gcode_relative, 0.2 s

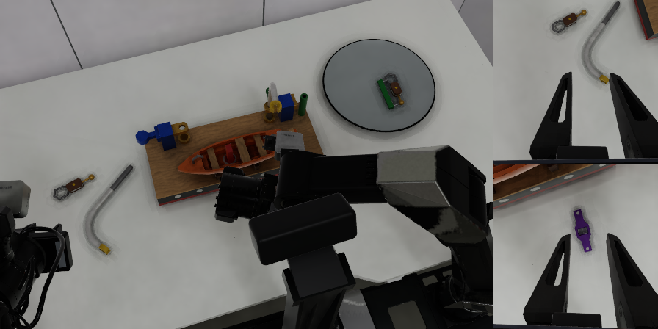R 221 -50 87, 49 -11 -87, -32 -94 -7, 31. L 223 302 186, 69 -17 -71, -24 -97 1, 34. Camera -105 101 902, 43 -13 -89, -28 -96 0

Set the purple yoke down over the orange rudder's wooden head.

T1 G91 G1 X-8.9 Y4.3 Z-7.4 A-3.5 B-3.2 C5.2 S32.0
T2 G91 G1 X0.0 Y0.0 Z0.0 A0.0 B0.0 C0.0 S34.4
